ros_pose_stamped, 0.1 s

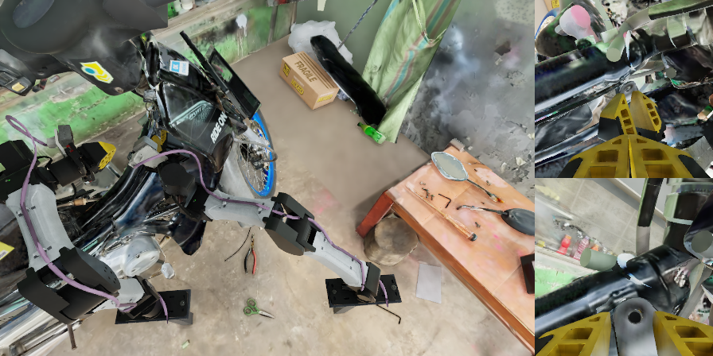R 384 235 304, 94 28 19, 16 -85 50, 27. L 325 343 337, 68 -71 -19, -14 -39 91, 0. Camera -139 -36 908, 52 -2 -85, -7 -100 -2
right_pose: {position: {x: 0.3842, y: 0.2347, z: 0.3036}, orientation: {x: 0.583, y: 0.253, z: 0.766, w: 0.092}}
right_gripper: {position: 0.0270}
left_pose: {position: {x: 0.3253, y: 0.3429, z: 0.3367}, orientation: {x: 0.758, y: 0.148, z: 0.345, w: 0.533}}
left_gripper: {position: 0.0000}

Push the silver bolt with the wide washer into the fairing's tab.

right_pose: {position: {x: 0.3637, y: 0.2371, z: 0.3255}, orientation: {x: 0.576, y: 0.255, z: 0.772, w: 0.086}}
right_gripper: {position: 0.0281}
left_pose: {position: {x: 0.3254, y: 0.3430, z: 0.3367}, orientation: {x: 0.758, y: 0.148, z: 0.344, w: 0.534}}
